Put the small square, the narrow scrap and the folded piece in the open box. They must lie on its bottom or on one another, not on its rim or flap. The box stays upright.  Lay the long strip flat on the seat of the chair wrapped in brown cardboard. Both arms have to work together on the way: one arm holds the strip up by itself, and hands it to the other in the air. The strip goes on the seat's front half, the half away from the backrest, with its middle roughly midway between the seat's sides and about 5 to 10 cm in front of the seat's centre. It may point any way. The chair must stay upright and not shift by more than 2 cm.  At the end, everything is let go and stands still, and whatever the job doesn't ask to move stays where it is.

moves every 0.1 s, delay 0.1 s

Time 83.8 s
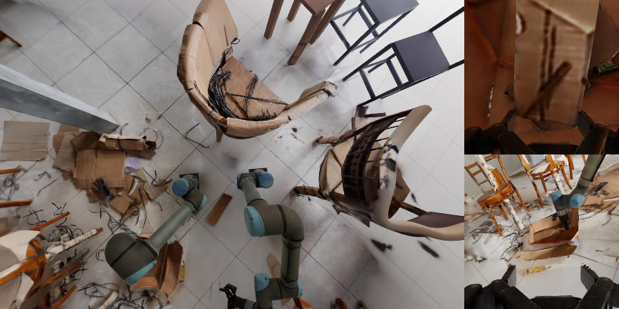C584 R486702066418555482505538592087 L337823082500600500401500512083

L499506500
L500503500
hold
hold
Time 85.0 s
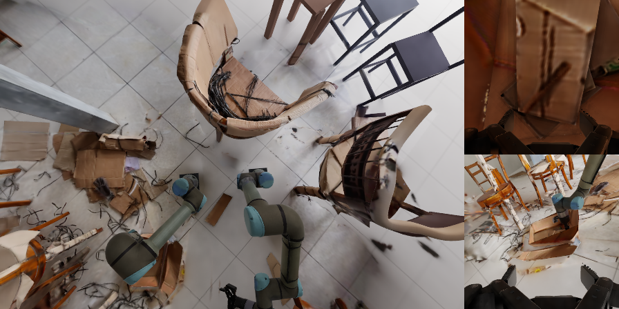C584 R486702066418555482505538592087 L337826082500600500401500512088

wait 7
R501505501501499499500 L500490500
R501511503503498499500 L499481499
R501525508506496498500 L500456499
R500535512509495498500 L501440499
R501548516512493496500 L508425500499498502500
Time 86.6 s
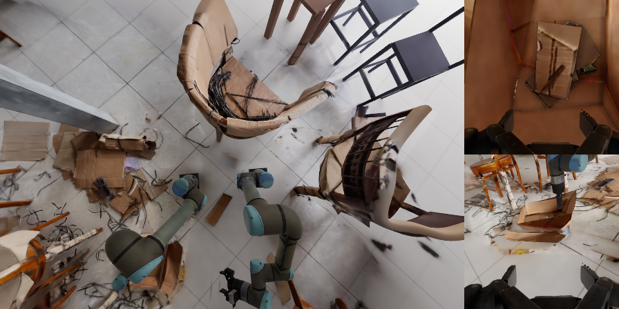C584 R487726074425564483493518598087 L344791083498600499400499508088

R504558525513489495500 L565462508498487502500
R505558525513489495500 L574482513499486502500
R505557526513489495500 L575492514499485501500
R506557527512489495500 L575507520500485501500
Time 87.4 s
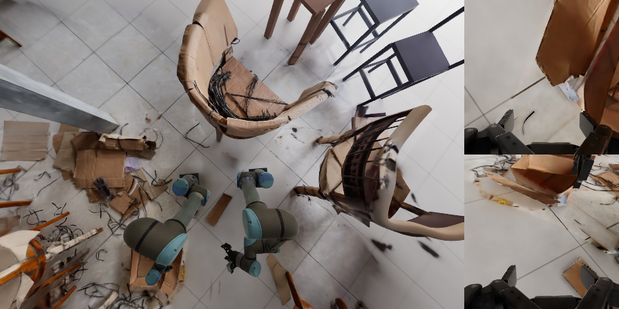C584 R491766093438577486466490594087 L394785095497600497404496473088

R508553532512488494500 L561536536501488500500
R509552534511488494500 L558537539501487500482
R510552535511487493500 L558538541501486500482
R511551537511487493500 L556536544501486500484
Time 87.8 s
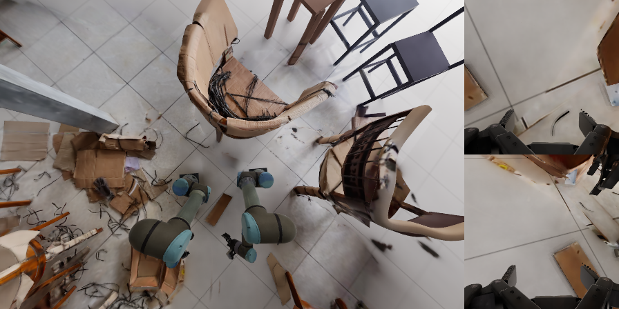C584 R494783103445583488453481587087 L414796106497600498408497460087

R512550537511487493500 L556535547501486500500
R513548539510487493500 L555532550501484500500
R513547539510487492500 L554530551501483500500
R512541537509488493500 L551525550501482499500
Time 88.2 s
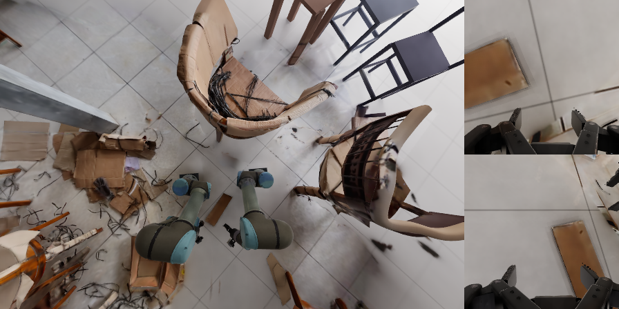C584 R499803118456589491436475573087 L436810125498600498419497442070

R511535532508489494500 L548522550500482499500
R509524523505492496500 L535515538500485499500
R506517517504495497500 L525511528500489500500
R503508508502498498500 L511504511500495500500
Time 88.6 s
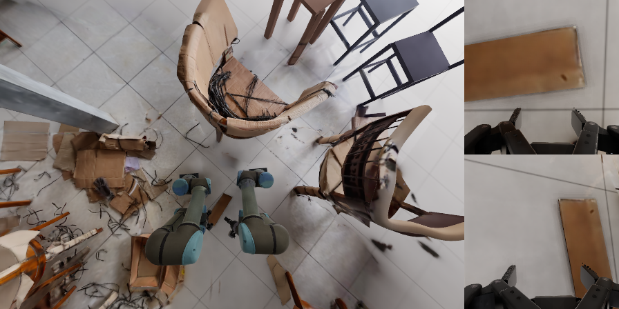C584 R503814128463593494426474562087 L452817142499600498432498427070

R501504504 L505502506
hold
hold
hold
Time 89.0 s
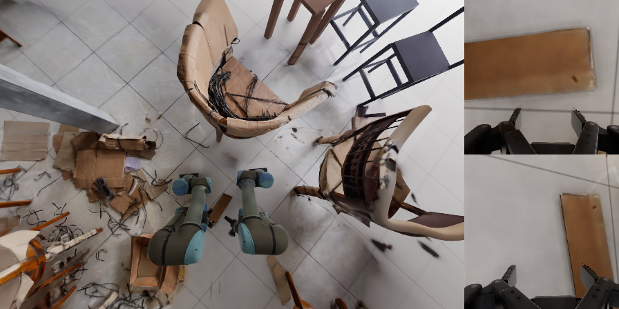C584 R503815130464593495425474561087 L454818144499600498434498425070

hold
R496506496497499497500 L499506500
R492512491495498494500 L499512500
R485523484492497489500 L499523500
R481529479490496486500 L500529500
R480531479490496485500 L501529500
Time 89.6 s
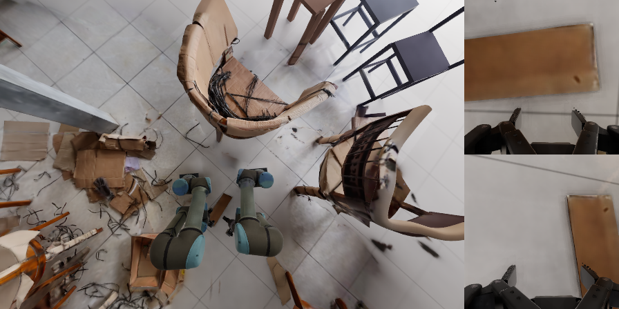C584 R500821126473595488422485560087 L454823144499600498434498425070

R482529482491496487500 L501523500
R488522490495497492500 L502514499
R492518497497499497500 L501509499
R497510502 L501504499
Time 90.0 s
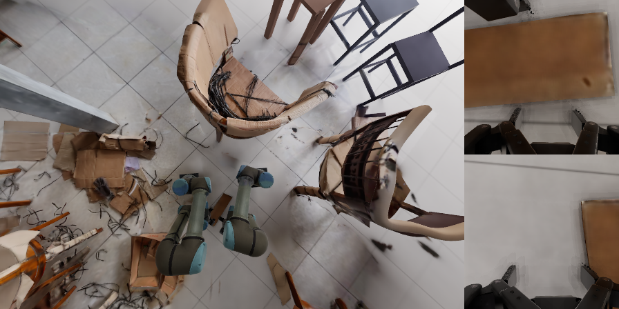C584 R494830120487597477418503557087 L454831144499600498434498424070

R498506502
R499501501 L503500498
L505500496
L507500495
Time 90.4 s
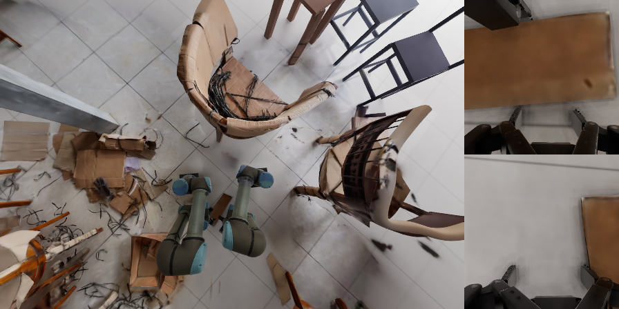C584 R493832121487596477418503558087 L454832144499600498434498424070

L506500495
L504500496
L502499497
L501499497
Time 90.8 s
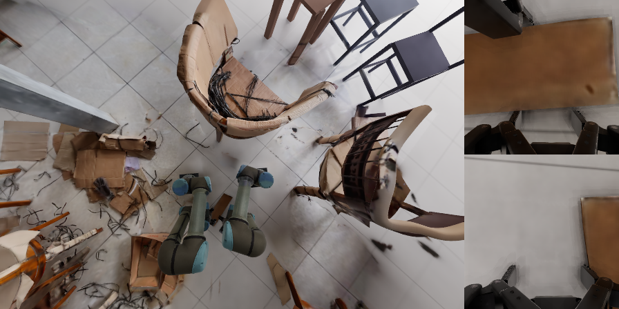C584 R493832121487596477418503558087 L456832143499600499434499424070

L501499498
L501499498
L501499498
L501499498
L501499498
L502497497500502499500
L503495497501504499500
L502491498501506499500
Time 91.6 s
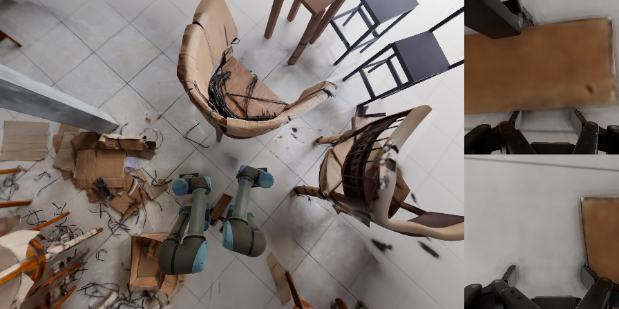C584 R494832121487596477418503557087 L456832143499600500434499425070

L502488498501507498500
L502487498500507496500
R499501502 L503489498500507494500
R499501502 L504491498499506490500
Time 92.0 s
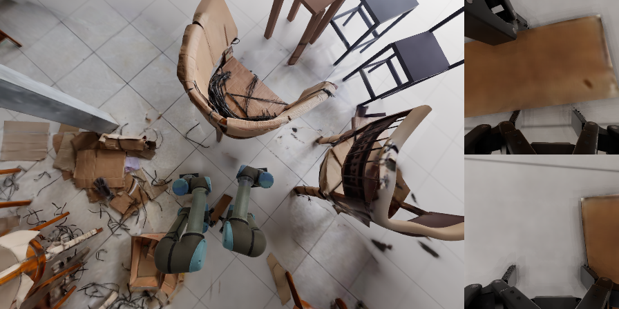C584 R494832120487596476418503557087 L456828143502600502428502431070

R499501502 L504493497500505488500
R499501502 L506493496498503485500
R499501502 L506494495497500485500
R499501502 L507495493494496483500
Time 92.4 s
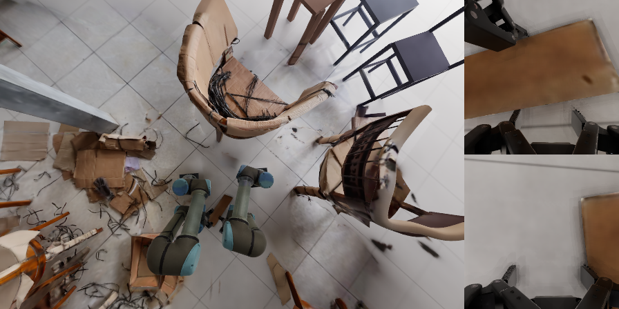C584 R494832120487596476418503557087 L457826143516599501425513435070

R499501503 L508497492494492482500
R498501503 L509498492497486481500
R498501503 L510498492501481482500
R498501503 L508495494505479483500
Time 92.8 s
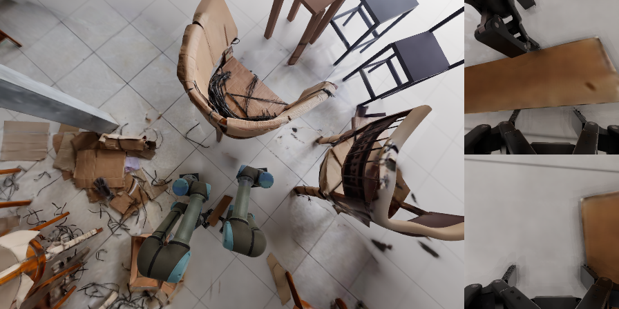C584 R494832120487596476418503557087 L460825141538593500438525426070

R498501503 L505493496508480484500
R498501503 L502489499511489487500
R500501502 L500487501514497490500
R500501503 L505486498516515496500
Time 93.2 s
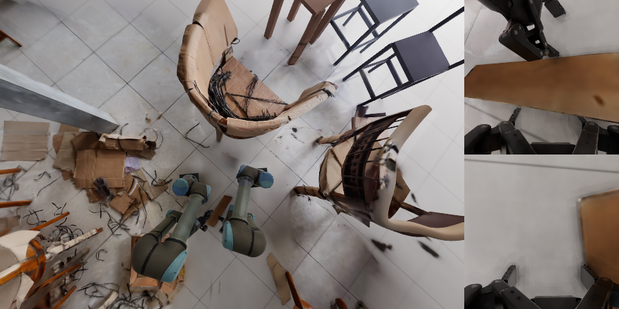C584 R493832120487596476418503557087 L461823141552583519460544420070

R500501502 L507488495519526501500
R500501502 L510490491520537505500
L510490489519538505500
L511493485513541505500
